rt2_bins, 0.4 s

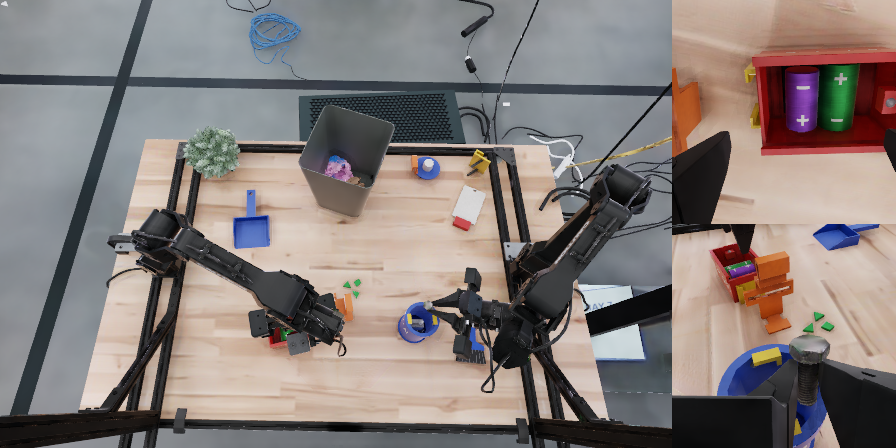R -127 -190 155, 22 83 -51, 97 -26 -1, 11. L -148 112 106, 4 1 -100, -24 97 0, 79. Camera -312 22 1031, 40 0 -92, 2 -100 0

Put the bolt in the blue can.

0 126 131 125 129 128 128 255 128 128 128 128 128 128 0
